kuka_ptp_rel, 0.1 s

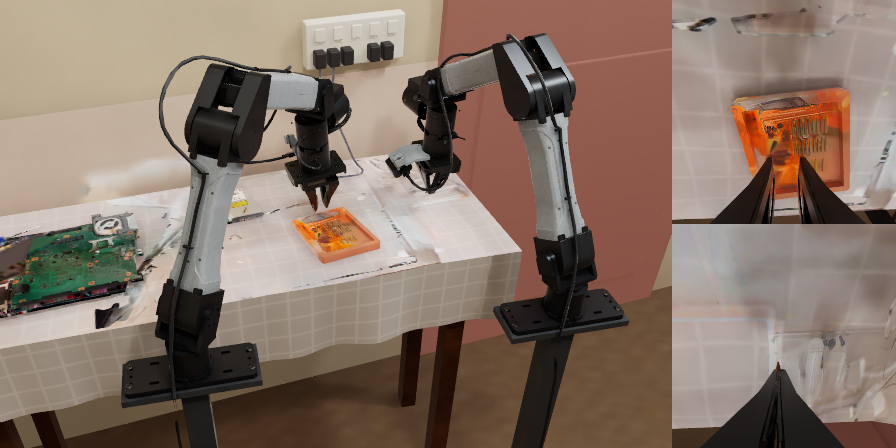R joints 15 118 86 -55 0 -83, 383 -205 36, 6 2 -100, 99 15 6, 2. L joints -39 119 96 -61 1 -48, 327 45 71, 7 -8 -99, 15 -98 9, 20. Camera -771 248 819, 79 -17 -58, -21 -98 0

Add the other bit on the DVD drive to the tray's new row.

R: PTP_REL {A1 2.11, A2 0.03, A3 1.14, A4 -0.70, A5 -0.12, A6 7.74}
R: GRIP(0.0)
L: PTP_REL {A1 3.27, A2 0.79, A3 1.32, A4 -0.69, A5 -0.02, A6 7.17}
L: GRIP(20.7)
